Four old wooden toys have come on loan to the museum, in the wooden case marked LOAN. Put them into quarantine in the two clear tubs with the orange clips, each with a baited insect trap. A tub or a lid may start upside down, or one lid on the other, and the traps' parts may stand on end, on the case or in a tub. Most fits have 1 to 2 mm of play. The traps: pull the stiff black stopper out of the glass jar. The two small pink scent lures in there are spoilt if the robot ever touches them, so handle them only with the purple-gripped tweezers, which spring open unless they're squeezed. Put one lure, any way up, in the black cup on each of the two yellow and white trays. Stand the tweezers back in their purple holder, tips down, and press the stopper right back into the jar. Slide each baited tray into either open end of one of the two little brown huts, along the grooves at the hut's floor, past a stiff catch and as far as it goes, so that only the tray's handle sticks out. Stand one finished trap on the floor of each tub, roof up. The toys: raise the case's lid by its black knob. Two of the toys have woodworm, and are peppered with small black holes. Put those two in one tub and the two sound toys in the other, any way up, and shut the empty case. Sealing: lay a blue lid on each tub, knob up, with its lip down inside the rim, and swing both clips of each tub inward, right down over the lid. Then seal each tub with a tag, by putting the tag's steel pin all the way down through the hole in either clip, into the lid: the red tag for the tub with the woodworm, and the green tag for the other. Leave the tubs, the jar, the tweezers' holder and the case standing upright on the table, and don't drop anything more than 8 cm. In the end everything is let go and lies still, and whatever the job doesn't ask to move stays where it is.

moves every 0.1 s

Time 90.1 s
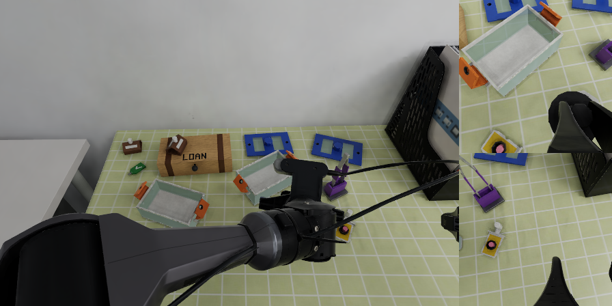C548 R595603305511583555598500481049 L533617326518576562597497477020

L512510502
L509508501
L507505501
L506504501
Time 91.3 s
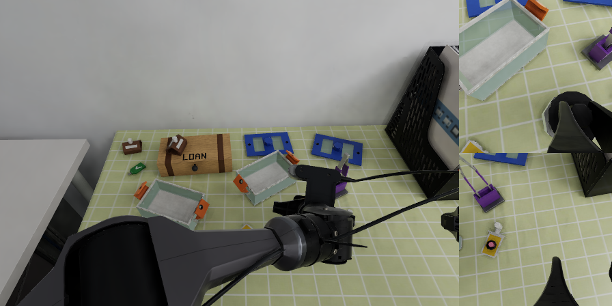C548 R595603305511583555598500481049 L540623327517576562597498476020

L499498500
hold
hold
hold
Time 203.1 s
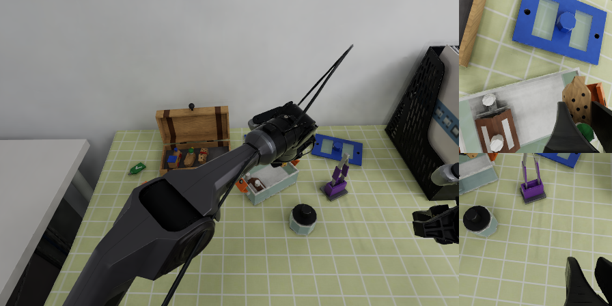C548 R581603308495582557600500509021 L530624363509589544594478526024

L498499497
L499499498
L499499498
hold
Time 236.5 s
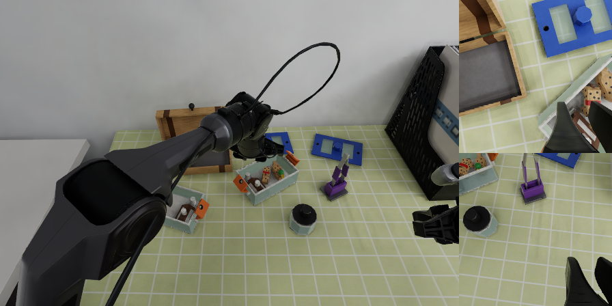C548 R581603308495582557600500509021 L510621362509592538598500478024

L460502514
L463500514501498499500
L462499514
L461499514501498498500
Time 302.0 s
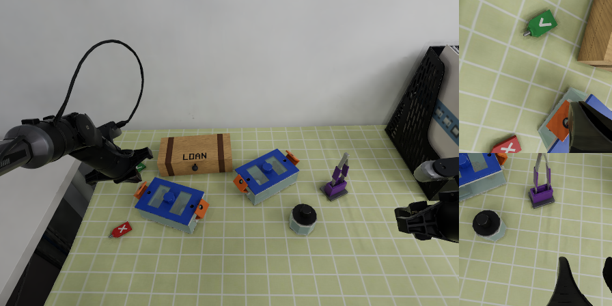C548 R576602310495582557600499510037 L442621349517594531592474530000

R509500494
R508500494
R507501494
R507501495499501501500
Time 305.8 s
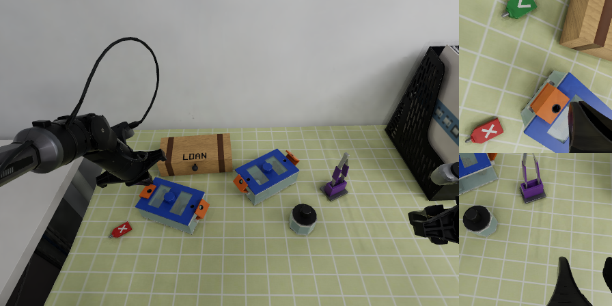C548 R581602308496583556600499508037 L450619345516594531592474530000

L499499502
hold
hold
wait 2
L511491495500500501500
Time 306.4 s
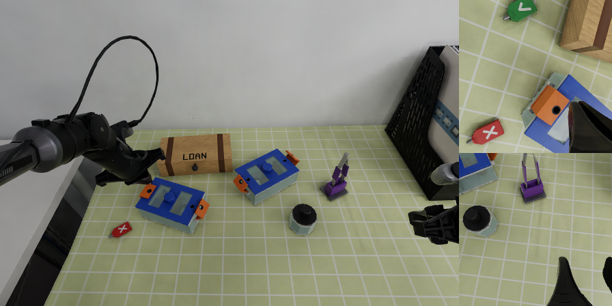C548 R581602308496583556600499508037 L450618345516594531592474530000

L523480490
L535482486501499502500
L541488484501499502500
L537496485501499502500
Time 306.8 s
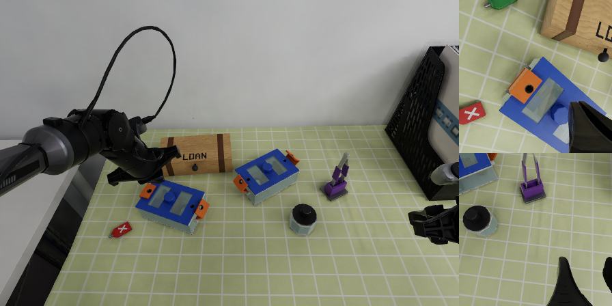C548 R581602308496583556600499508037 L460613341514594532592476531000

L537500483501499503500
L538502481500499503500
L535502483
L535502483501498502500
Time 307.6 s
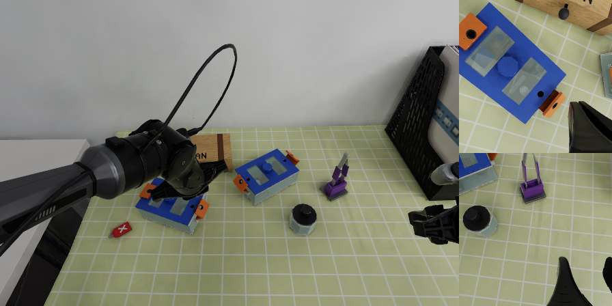C548 R581602308496583556600499508037 L481612332508593535592480533000

L509515496
L507518497
L507518497
L506516498
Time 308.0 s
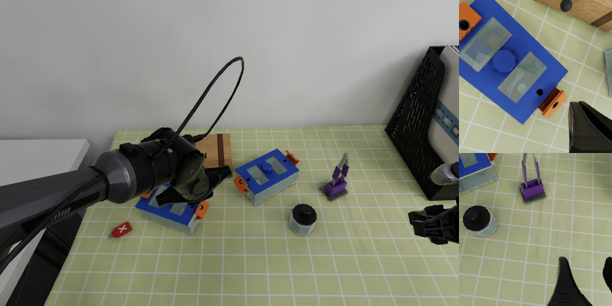C548 R581602308496583556600499508037 L482616331507594534592481534000

L506514498
L506514498
L506514498
L506513497
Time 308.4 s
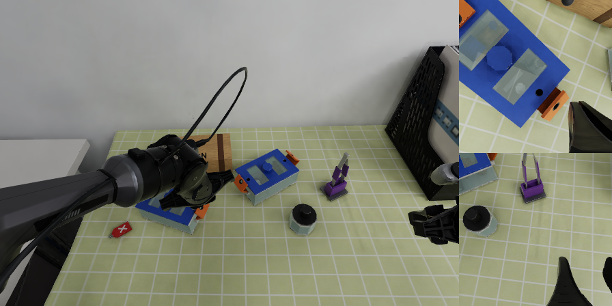C548 R581602308496583556600499508037 L483619331507594535592481534000

L505510498
L504508498
L503506498
L503505498
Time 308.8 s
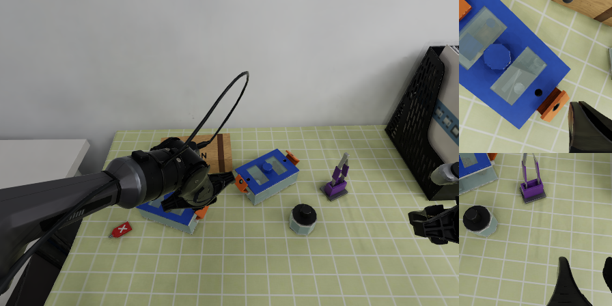C548 R581602308496583556600499508037 L484620331507594535592481534000

L503505498
L503505498
L502504498
L501503499
hold
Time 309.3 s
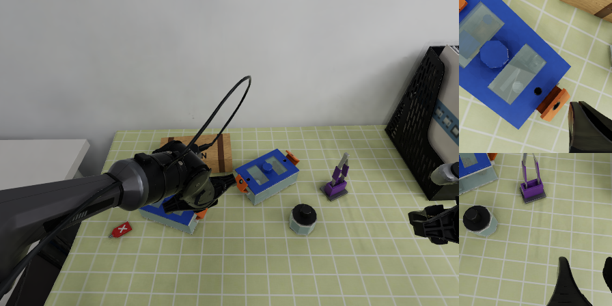C548 R581602308496583556600499508037 L484621331507594535592481533000

hold
hold
hold
L496505501499500501500
L492510502
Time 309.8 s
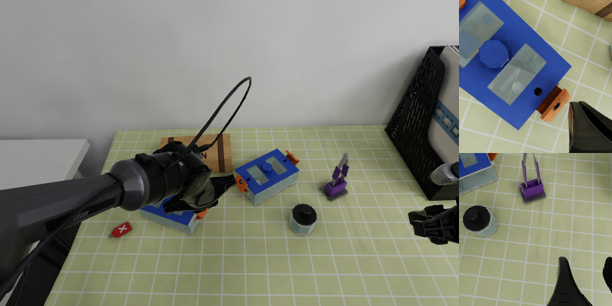C548 R581602308496583556600499508037 L484622331507594534592481533000

L491510503
L491507504
L487503505
L481502506499499501500
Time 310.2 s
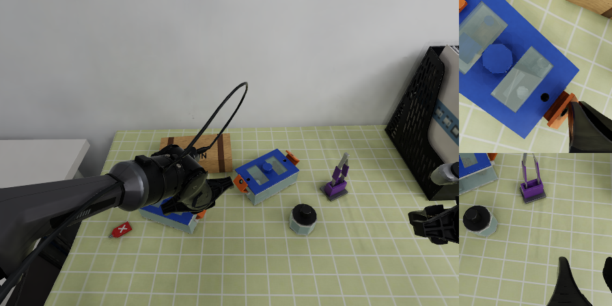C548 R581602308496583556600499508037 L482624332507594535593481532000

L476505505498499502500
L474508503497498502500
L480510500497498502500
L485511498497498502500
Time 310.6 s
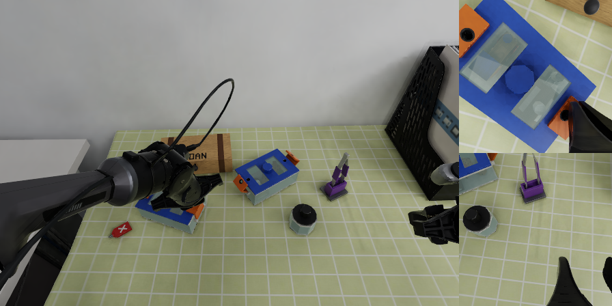C548 R581602308496583556600499508037 L477625334506594535593482532000

L489510496497499501500
L491509495496499501500
L494491495497499501500
L498473496498499500500
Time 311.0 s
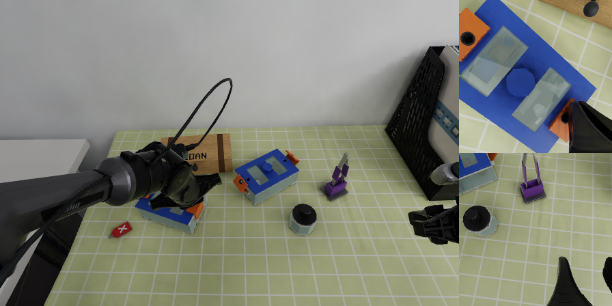C548 R581602308496583556600499508037 L477624334506594535593482532000

L498474496
L500479499
L500489500
L499494500
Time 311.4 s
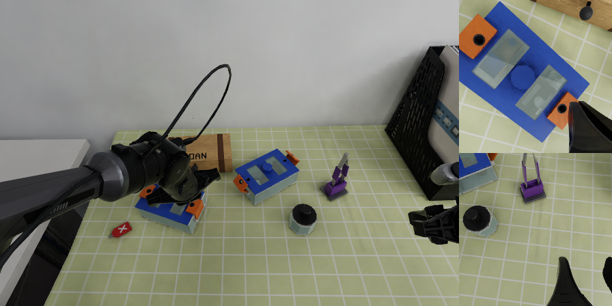C548 R581602308496583556600499508037 L476620334506594534593483532000

L499494500
L499494500
L499494500
L499496501
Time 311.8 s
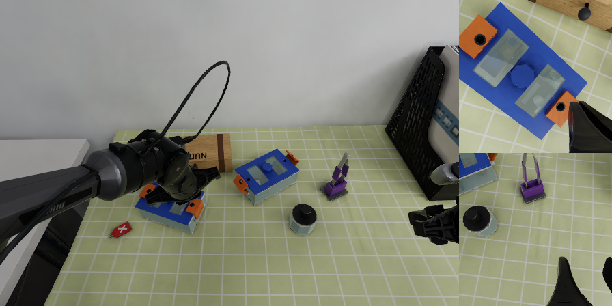C548 R581602308496583556600499508037 L476619334506594533593482533000

hold
hold
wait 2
L514499506503502499500
L528499512506503499500
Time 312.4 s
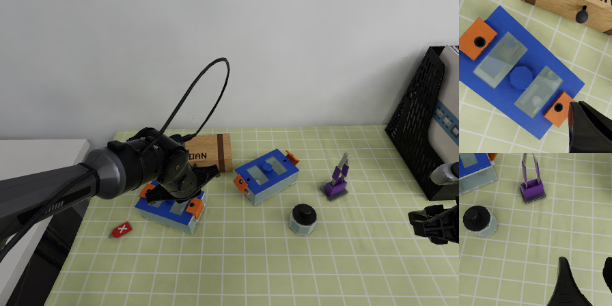C548 R581602308496583556600499508037 L477618334507594534593481532000

L537499516507504499500
L542500518508505498500
L540501518508505498500
L537501517508505498500
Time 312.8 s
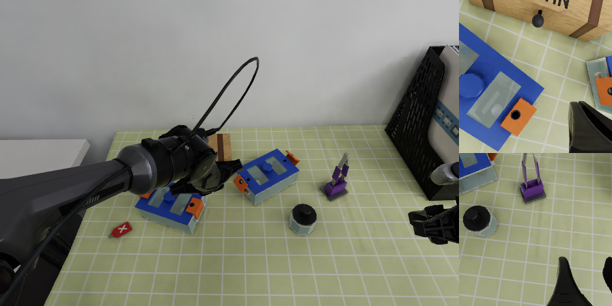C548 R581602308496583556600499508037 L489617339510591541594478527000

L529501514506504499500
L524504511505504499500
L520507509505503499500
L519508508504503499500
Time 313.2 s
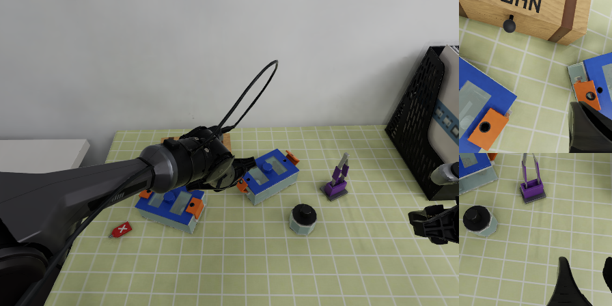C548 R581602308496583556600499508037 L496618342512589545594476523000

L517508507504503499500
L515506506503503499500
L514506505503502499500
L514506505503502499500
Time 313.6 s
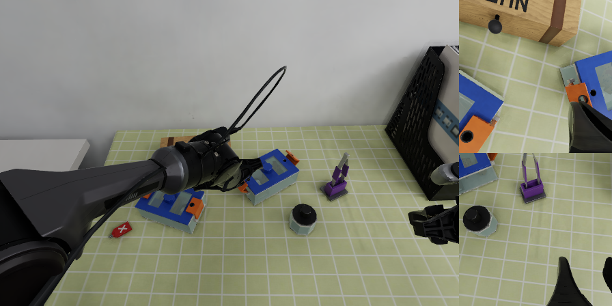C548 R581602308496583556600499508037 L499619344513588546594475521000

L514506505503502499500
L512505504503503499500
L509504503502502500500
L507503502
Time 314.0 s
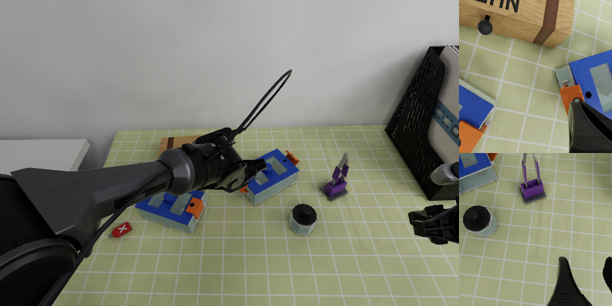C548 R581602308496583556600499508037 L501620345513587548595474520000

L506503501
L505503500
L505503500
L504503501
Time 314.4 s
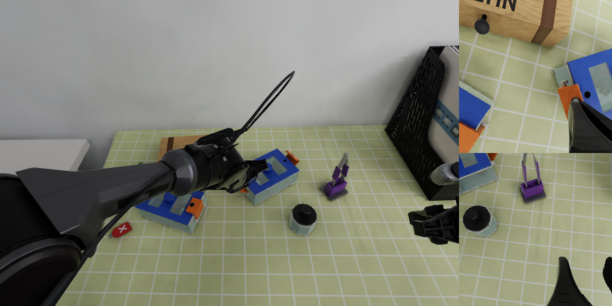C548 R581602308496583556600499508037 L502621345513587548595475519000

L503501501
L502500501
hold
hold
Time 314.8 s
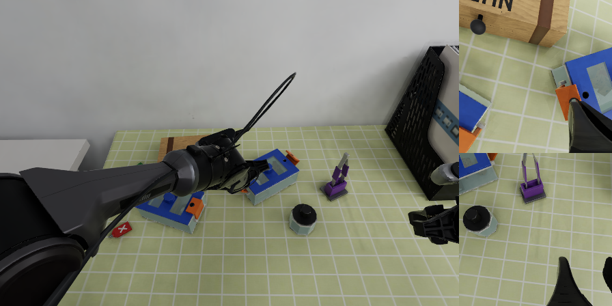C548 R581602308496583556600499508037 L502621345514586548595474519000

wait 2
L504505501500501499500
L509510503
L509510503
L508507503
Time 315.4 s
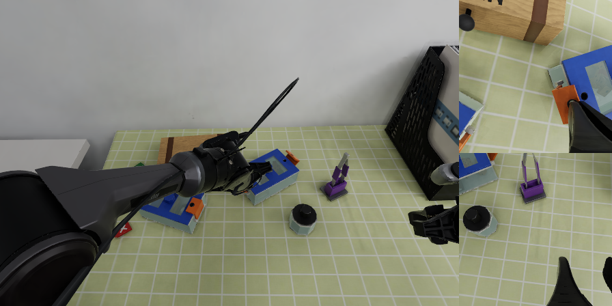C548 R581602308496583556600499508037 L505623346515586548595474518000

L509503505
L511504506
L513507507
L513509506498499501500
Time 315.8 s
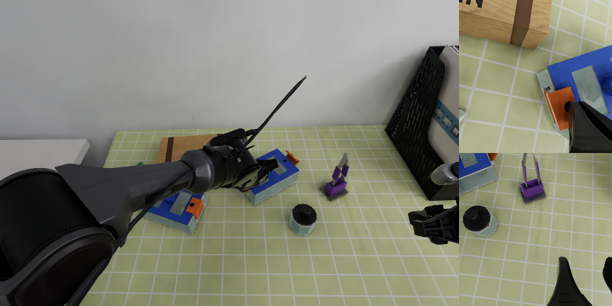C548 R581602308496583556600499508037 L509624349516585550594472517000

L508511503497499502500
L503512500497499502500
L498511497497499502500
L495510495496499503500
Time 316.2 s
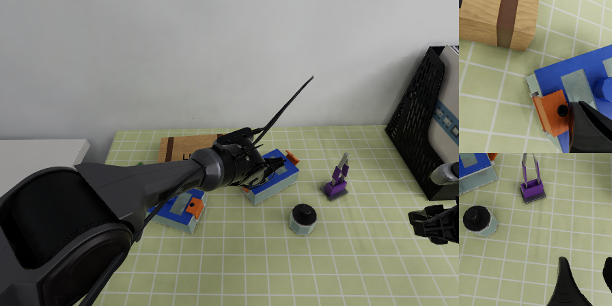C548 R581602308496583556600499508037 L512625350517585550595472516000

L494491495497499502500
L494472495498499501500
L494473496
L495480497
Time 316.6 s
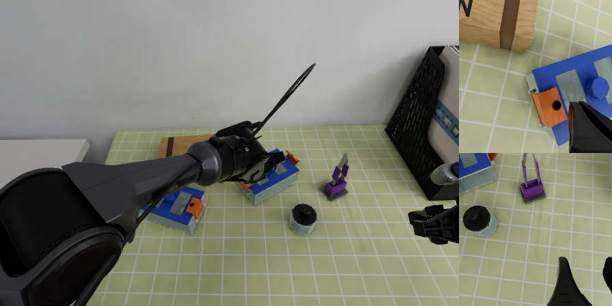C548 R581602308496583556600499508037 L511619349516586549595472517000

L496491498
L495497498
L495498498
L495498498
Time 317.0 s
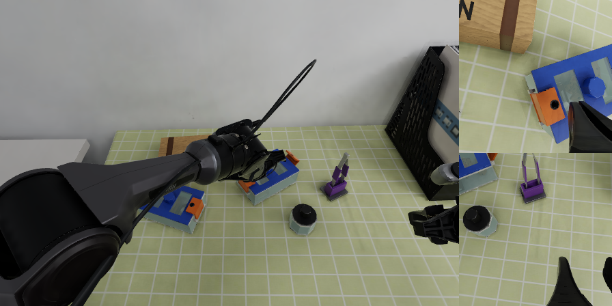C548 R581602308496583556600499508037 L511619349516586549595473517000

L497497498
L498498499
hold
hold
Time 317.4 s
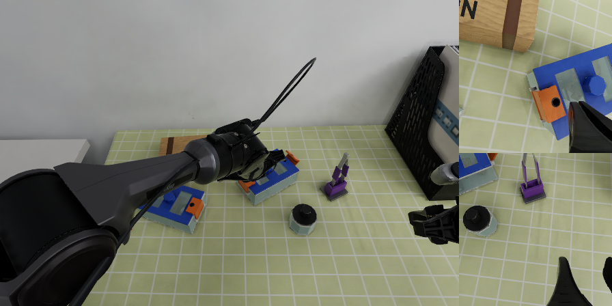C548 R581602308496583556600499508037 L511618349515586548595473518000

hold
R492500512499499501500 L487497493501501501500
R483500524498498503500 L475494485502503503500
R477499533497497504500 L467493480502504504500
R475499537498496504500 L465494480503505504500
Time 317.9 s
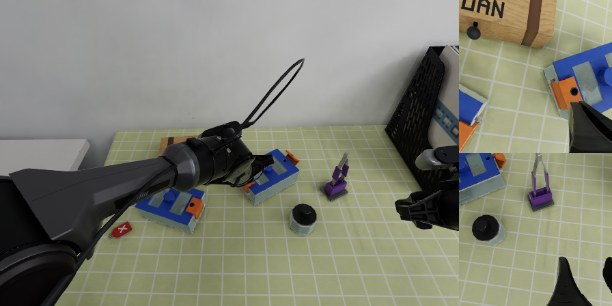C548 R576602314492584554599502511037 L503616343514587548596476516000

R474500538498496504500 L465493480504506504500
R473501538498496504500 L466493480504506504500
R473500538498496504485 L466493480504506504500
R473500538497496504485 L466494480503506505500
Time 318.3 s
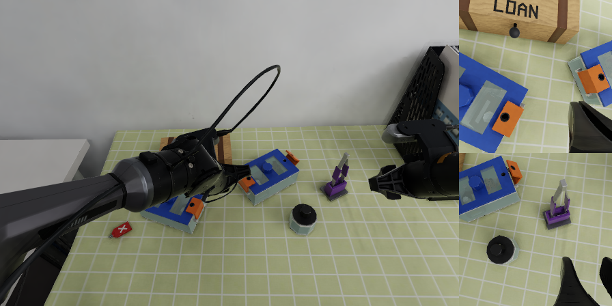C548 R568602327487585550599507514027 L491612336513586550597479511000

R473500537497496504492 L466494480503506505500
R473501537497496504488 L466494480503507505500
R473502535497496504489 L465494480504507504500
R473503534496495504494 L466494480504507504500
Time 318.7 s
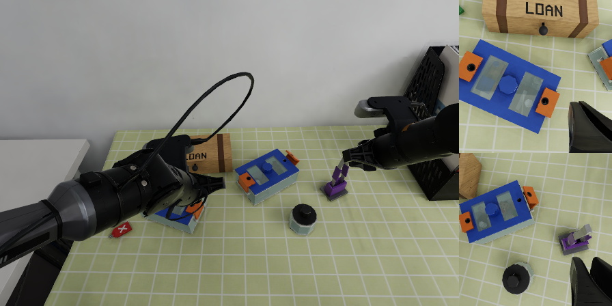C548 R560601340481585548598512517012 L478609329511585552599485504000

R473503533496495503487 L467495479503506504500
R473503532495495503487 L467495478502506504500
R473504531495495503500 L467495478502505504500
R474507531495495503500 L466495477502505504500
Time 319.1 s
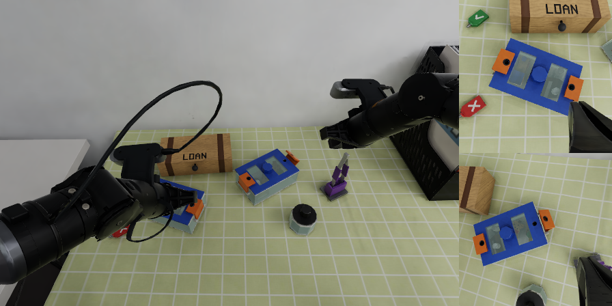C548 R552601352476586545596517520000 L467605323511583555599488497000

R473510532495494503500 L464496476501505505500
R474512531495495503500 L465498476501505505500
R476521527496495503500 L467499477500505505500
R479528523496495503500 L470499479500505505500
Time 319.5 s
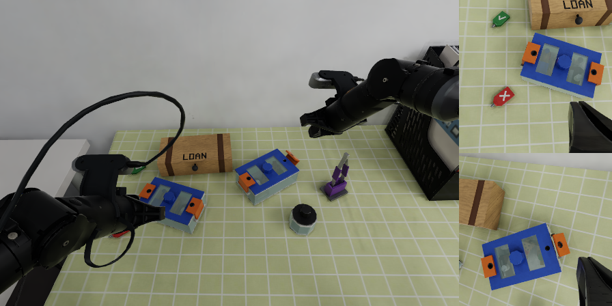C548 R544605363471587540595521523000 L455603316510582556599493492000

R481531519497496502500 L474499481500504504500
R486523514498497501500 L483501486500503503500
R489519511499498501500 L487502489499503502500
R491517510 L489503492
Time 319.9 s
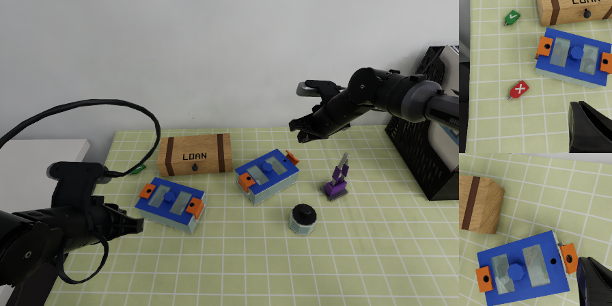C548 R541614368469588536594523524000 L449601312510582557599496489000

R492517509501498501500 L490503492499502502500
R493516508 L493503493
R494513507 L494503494
R494510506 L495504495499501500500
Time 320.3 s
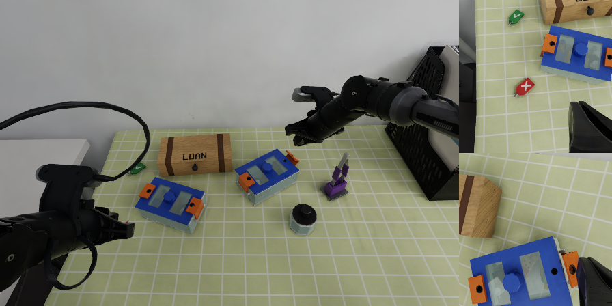C548 R540619370468588536594524525000 L446600310509582557599497488000

R494509505501498501500 L495504495
R494509505 L495504495499501501500
R495509505 L496504496
R496508505 L496504496
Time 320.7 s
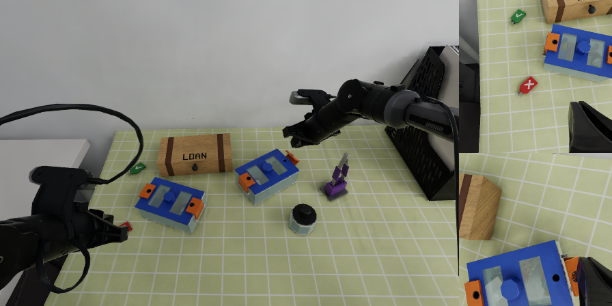C548 R539621371467588535593525526000 L445600309509581557599498487000

R497506504 L498504497
R497503503 L499505498
R497502502 L500505498
R497501502 L500505499
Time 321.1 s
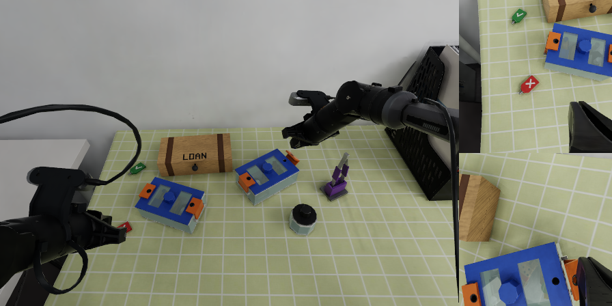C548 R538622371467587535593525526000 L444600308509582557599498486000

R498501501 L500505499
R498501501 L500505499
R498501501 L500504499
R498502500 L500502500
hold
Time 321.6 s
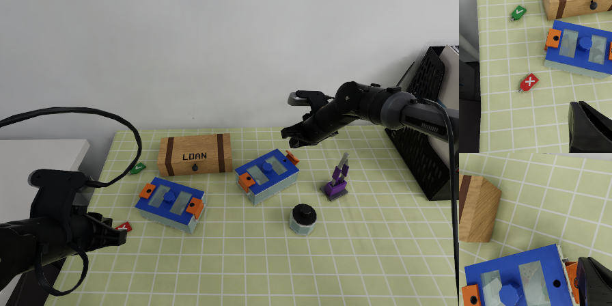C548 R538622371467587536593525527000 L444601308509582556599498487000

hold
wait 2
R499506498
R497511495
R496512494
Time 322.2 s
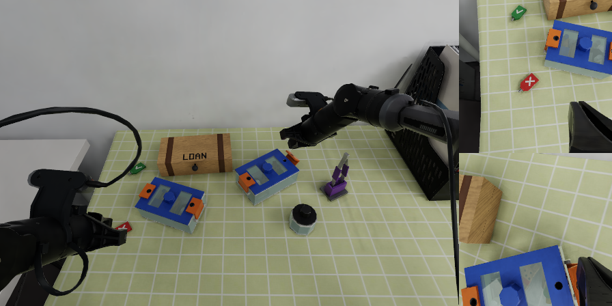C548 R537623371466587537593525527000 L444601308509582556599498487000

R495511493
R492509491498500500500
R490508489497500500500
R487510486496500499500
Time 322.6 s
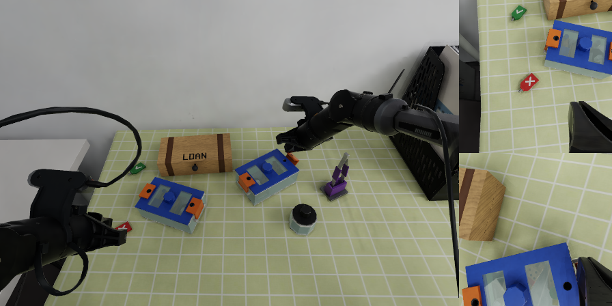C548 R534625370466586537593525528000 L444601308509582556599498487000

R484513482495500499500
R487516481495499498500
R492518482495499498500
R499516486495499498500
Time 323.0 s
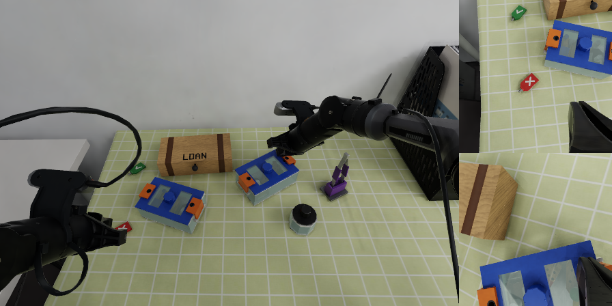C548 R529626368465586537593526528000 L444601308509582556599498487000

R503514489495499498500
R506492494497500498500
R508471498499501498500
R507473497
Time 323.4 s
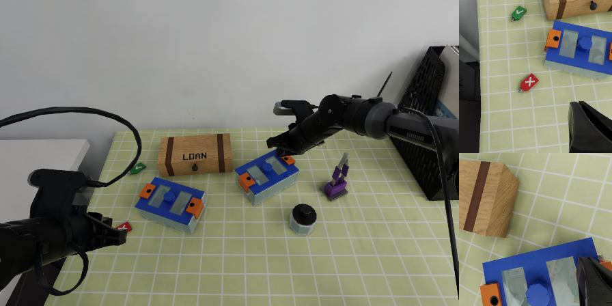C548 R529624367465587535593526528000 L444601308509582557599498487000

R506478499
R505489500
R505496499
R505496498
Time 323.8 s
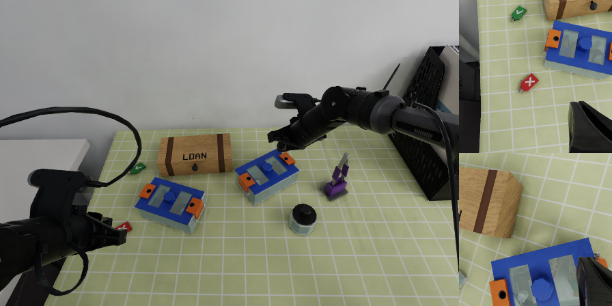C548 R529620367466587536593526527000 L444601308509582557599498487000

R505496499
R504496499
R503496500
R502498501
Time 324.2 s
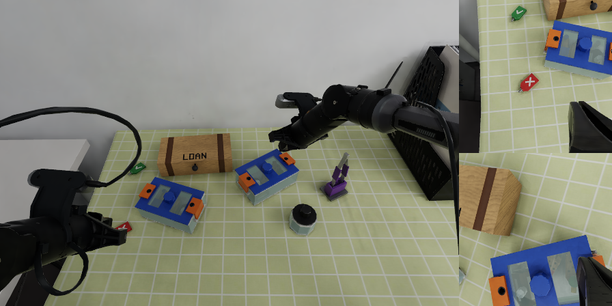C548 R530620366466587535593525527000 L444601308509582557599498487000

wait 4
R501503500
R501506501
R501509501
R501511501
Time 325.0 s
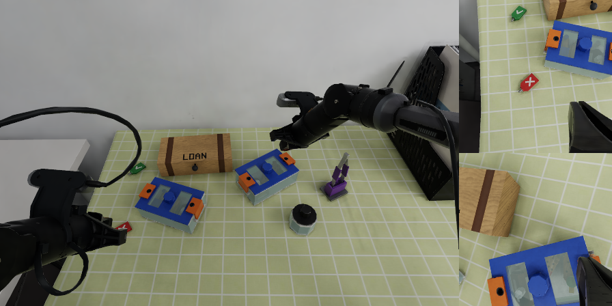C548 R531619367467587536593525527000 L444601308509582557599498487000

R501510501
R501510500
R500510500
R500510500
R499509500
